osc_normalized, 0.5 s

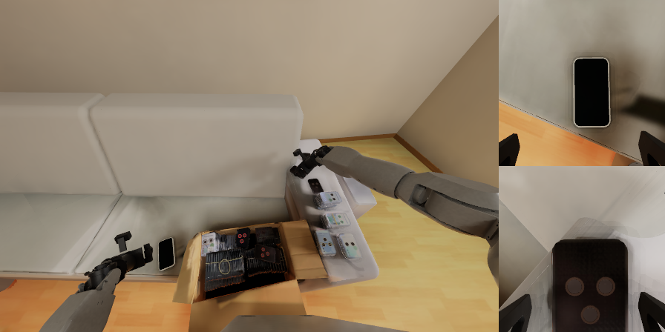R 746 -236 257, 28 30 -91, 72 -70 -1, 80. L 314 516 234, 47 18 -87, 36 -93 0, 89. Base. Camera 158 59 971, 66 0 -75, 0 -100 0

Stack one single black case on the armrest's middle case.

[0.016, 0.001, -0.052, 0.000, -0.013, -0.001, -0.81, 0.000, 0.000, 0.000, 0.000, 0.000, 0.000, -0.98, 0.000, 0.000, 0.000]
